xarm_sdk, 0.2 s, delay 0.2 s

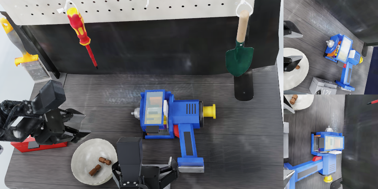R 421 -33 96, 76 4 -64, 5 -100 1, 107. L 483 138 135, 34 -49 -80, -87 -49 -7, 40. Camera 154 -200 856, 49 23 -84, 12 -97 -19
right.set_servo_cartesian([420.8, -33.2, 95.6, 179.5, -49.9, 3.4])
right.set_gripper_position(850)
left.set_servo_cartesian([483.4, 137.9, 134.8, -174.9, -36.2, -63.8])
left.set_gripper_position(322)

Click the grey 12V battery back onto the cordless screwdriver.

right.set_servo_cartesian([389.4, -33.6, 91.3, 179.0, -38.8, 4.1])
right.set_gripper_position(849)
left.set_servo_cartesian([497.5, 81.2, 139.6, -175.7, -45.3, -56.9])
left.set_gripper_position(318)
